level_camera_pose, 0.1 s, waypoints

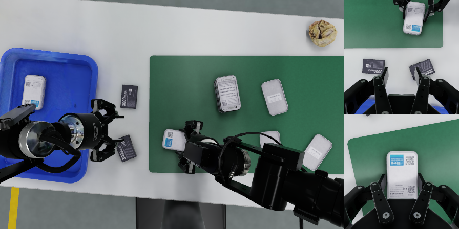R 20 681 -74, -34 94 6, 18 0 98, 66. L -142 587 -30, 34 94 0, -1 0 -100, 56. Camera 695, -1 100 1, 100 1 0
R505670231466594506518500598066 L464647242534594500499500400056

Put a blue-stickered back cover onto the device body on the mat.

R505670232466594506517500598054 L464647242534594499498500400056
